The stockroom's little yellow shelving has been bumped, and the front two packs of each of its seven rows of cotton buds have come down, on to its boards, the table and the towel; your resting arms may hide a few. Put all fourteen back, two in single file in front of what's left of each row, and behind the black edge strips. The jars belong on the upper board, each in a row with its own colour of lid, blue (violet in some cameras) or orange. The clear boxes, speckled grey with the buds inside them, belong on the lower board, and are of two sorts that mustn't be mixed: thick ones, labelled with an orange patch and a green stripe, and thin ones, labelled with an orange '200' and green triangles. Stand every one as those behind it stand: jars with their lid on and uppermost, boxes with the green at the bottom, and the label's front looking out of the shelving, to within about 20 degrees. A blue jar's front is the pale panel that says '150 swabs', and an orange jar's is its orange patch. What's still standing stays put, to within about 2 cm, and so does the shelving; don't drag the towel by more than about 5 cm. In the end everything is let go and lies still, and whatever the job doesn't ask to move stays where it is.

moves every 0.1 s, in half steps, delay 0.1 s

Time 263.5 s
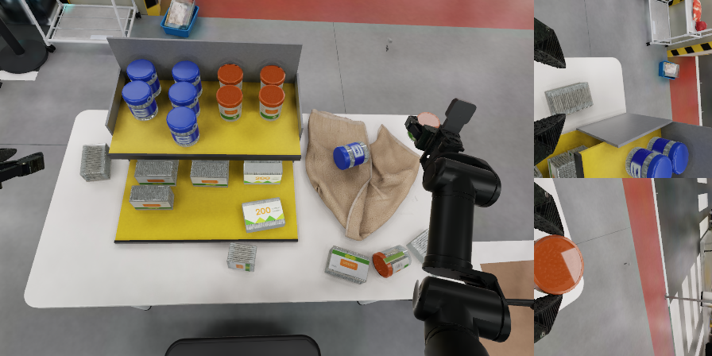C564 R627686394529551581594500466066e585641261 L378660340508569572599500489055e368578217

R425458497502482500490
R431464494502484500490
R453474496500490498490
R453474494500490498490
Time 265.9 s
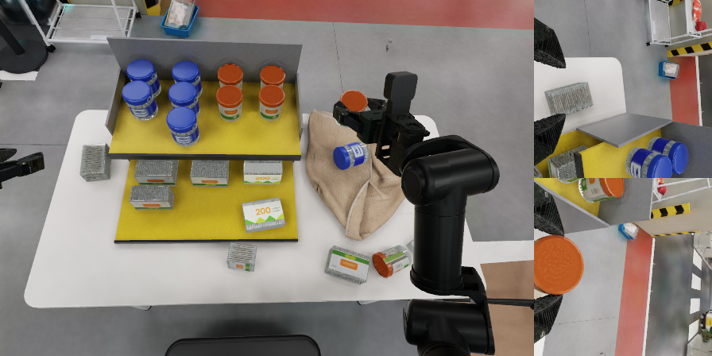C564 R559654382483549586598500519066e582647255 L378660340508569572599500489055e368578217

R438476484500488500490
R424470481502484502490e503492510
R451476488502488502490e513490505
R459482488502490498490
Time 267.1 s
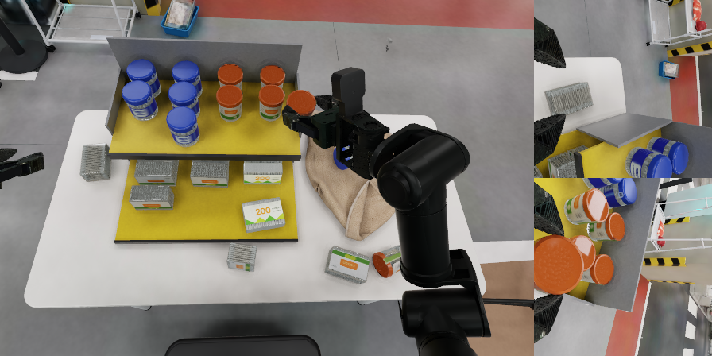C564 R523647372462549579590500543066e579645259 L378660340508569572599500489055e368578217

R438508486500488500490
R422512483498486500490
R449508489500492500490e503490510
R447508493500490500490e507488511
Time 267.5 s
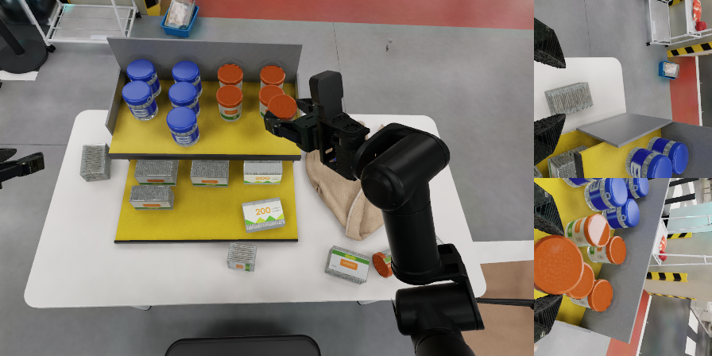C564 R512648370457549576587501549066e577645261 L378660340508569572599500489055e368578217

R445516495500490496490
R427516493500486498490
R445508493500490500490
R453510496500492500490
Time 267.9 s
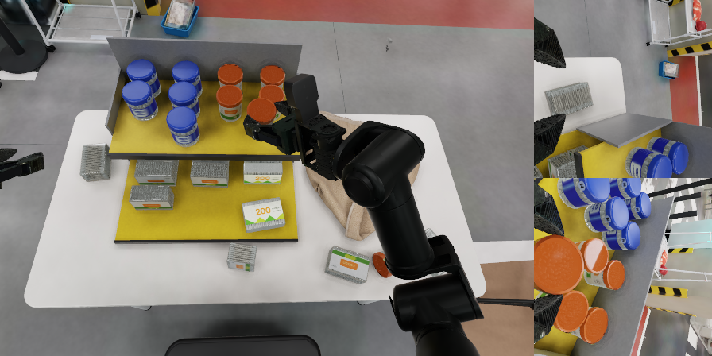C564 R500652368451550571583500556066e576643263 L378660340508569572599500489055e368578217

R452510498500492500490e493488515
R445512495500490500490e495488516
R462510498500494498490
R478506498
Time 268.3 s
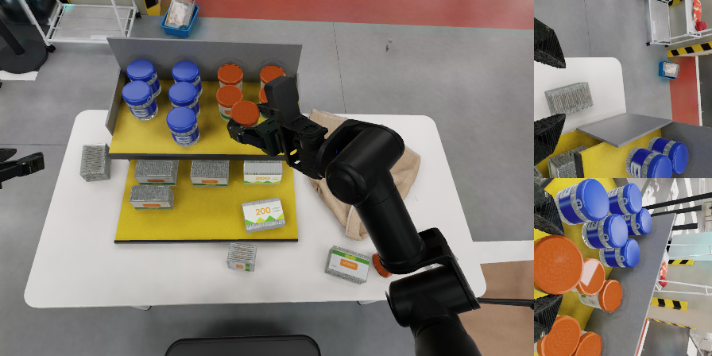C564 R492654368448550569580500560066e574642265 L378660340508569572599500489055e368578217

R480502498500496500490
R480502500
R480502500500496500490
R480502500e503490508
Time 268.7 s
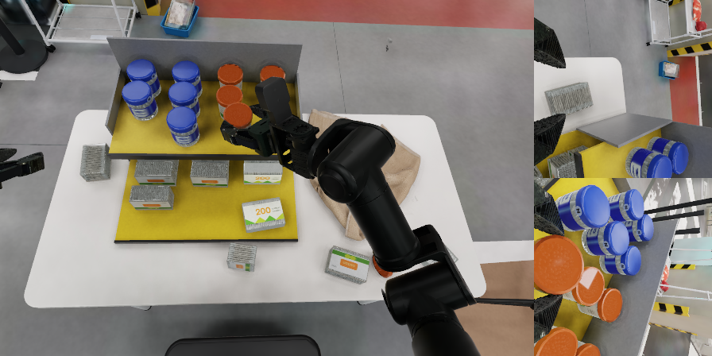C564 R488655367446550568578500562066e573641266 L378660340508569572599500489055e368578217

R484502499e507490509
R488504499502498498490
R488502499500496498490
R490502501
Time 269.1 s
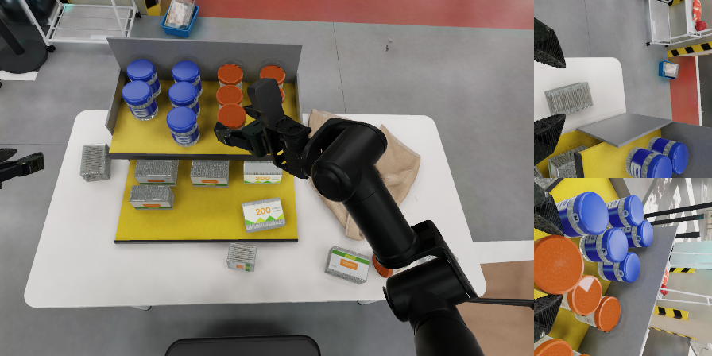C564 R484655367445550567577500563066e573640268 L378660340508569572599500489055e368578217

R494500501
R496500498
hold
hold
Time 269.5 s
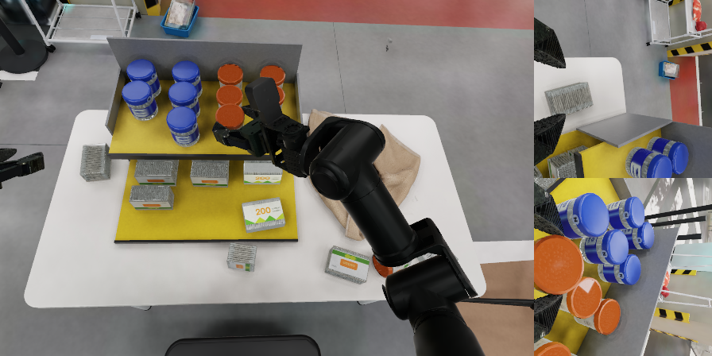C564 R484656367445551566577500564066e573640268 L378660340508569572599500489055e368578217

R496512504502496502490
R497524508500494502490
R505534508
R503526510
R501520508
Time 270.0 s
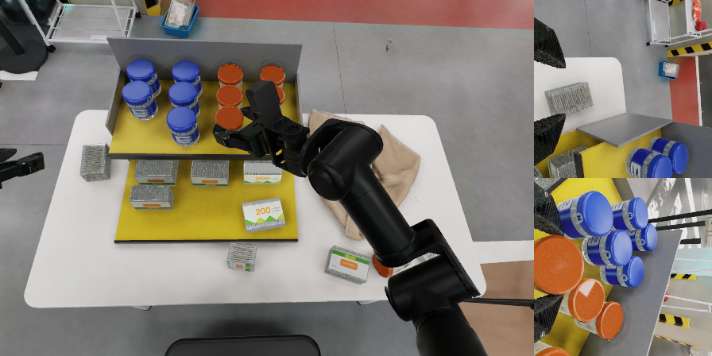C564 R483660369443550565575501566066e573640268 L378660340508569572599500489055e368578217

R501518506
R500516504
R500518504e510496499
R500518504e510496499
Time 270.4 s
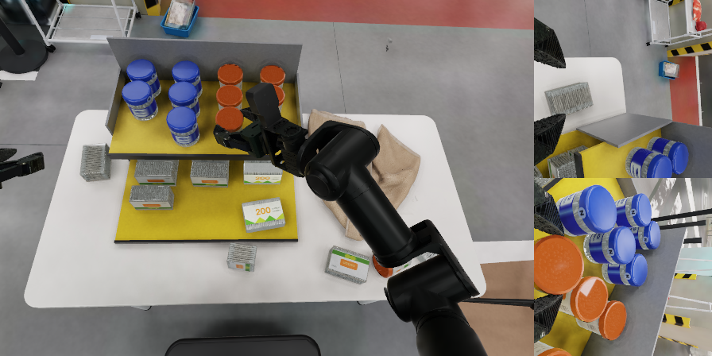C564 R483662370442550565575501566066e573640268 L378660340508569572599500489055e368578217

R507512505
R504504504502500500514
R502502504502500502510
R502504500500500500508
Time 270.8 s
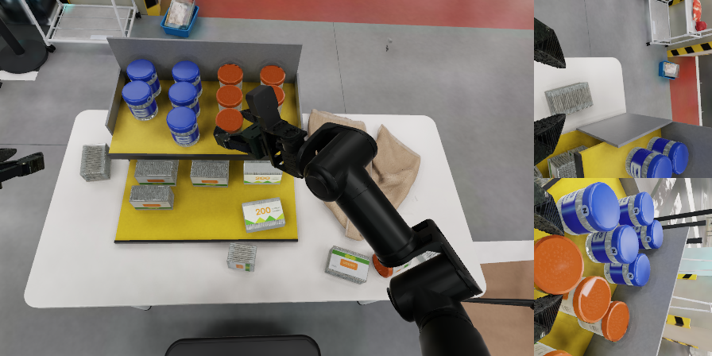C564 R483664371442549565575501566073e574639268 L378660340508569572599500489055e368578217

R504508500
R502506500
hold
hold
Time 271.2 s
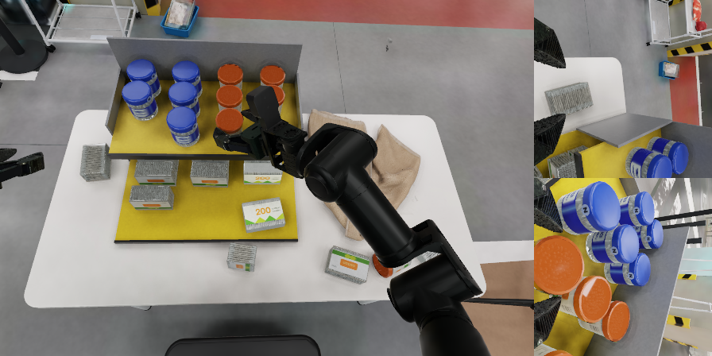C564 R483664370442550565575501566075e575639267 L378660340508569572599500489055e368578217

hold
R513492487
R526480474
R539474460500496502500
R546476452500492502500
R537488466
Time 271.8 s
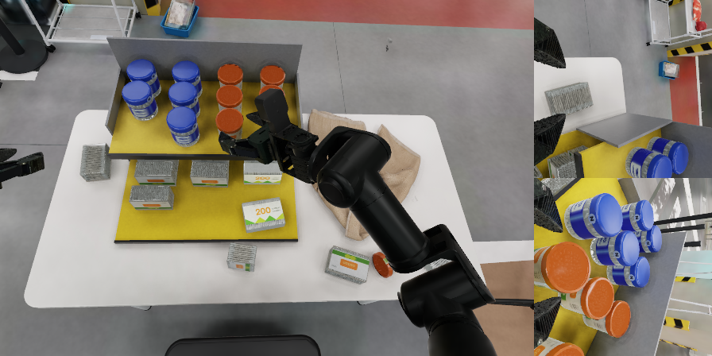C564 R489660363440550563573502569075e582639264 L378660340508569572599500489055e368578217

R535506467502486500508
R536520451502476502508
R542526460502480498506
R536534458500478498507
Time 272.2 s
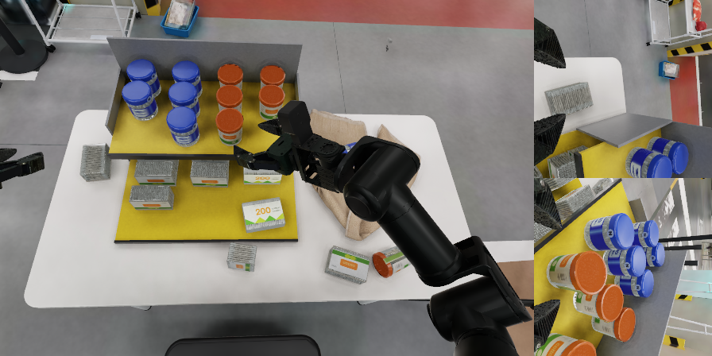C564 R495662355432549555564501577082e593638258 L378660340508569572599500489055e368578217

R534536451500472500505
R533538463500480498500
R533540465500478498507
R530542453500470500506
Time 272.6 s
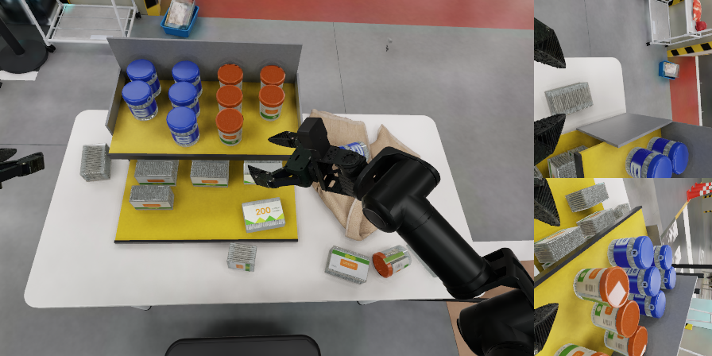C564 R499667347422547542548501588087e602635253 L378660340508569572599500489055e368578217

R535542465500480498505
R533544465500480498500
R530546455500472500500
R531546465498480498500
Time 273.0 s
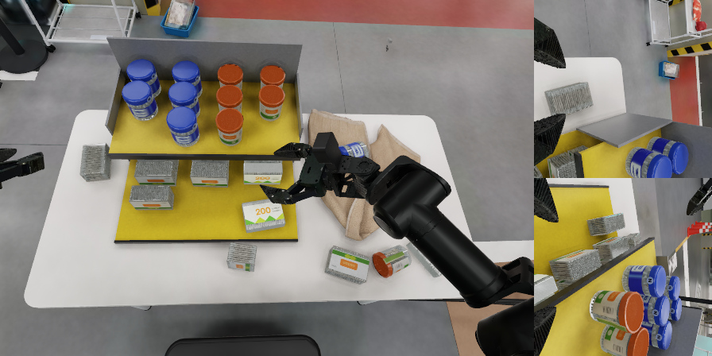C564 R504674339417547529533500594092e606633250 L378660340508569572599500489055e368578217

R531548467498480498500
R531550463500472500500
R532550473500478498500
R526552480500478498500
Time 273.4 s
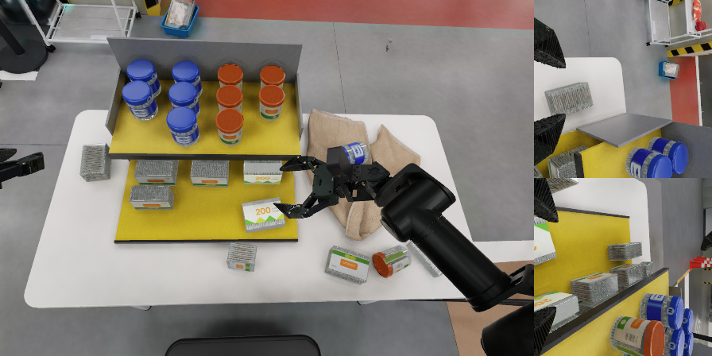C564 R510683332413548514516500599092e606633249 L378660340508569572599500489055e368578217

R524554480500474500500
R523552488498480498500
R518542494500482498500
R514534497500482500500
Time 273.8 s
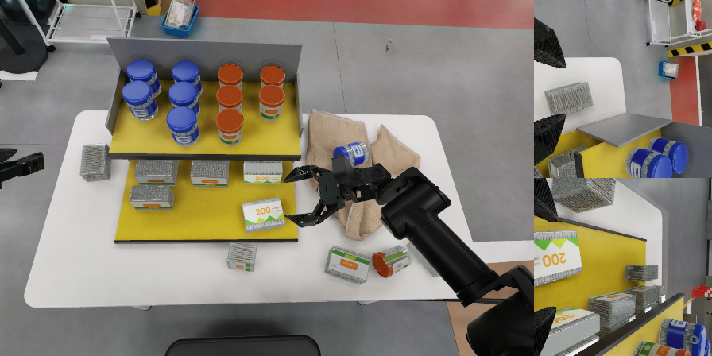C564 R515693328413549499499500600092e602635252 L378660340508569572599500489055e368578217

R512532499500486500500
R510526501500490500500
R504516502500494500500
R504512502500494498500
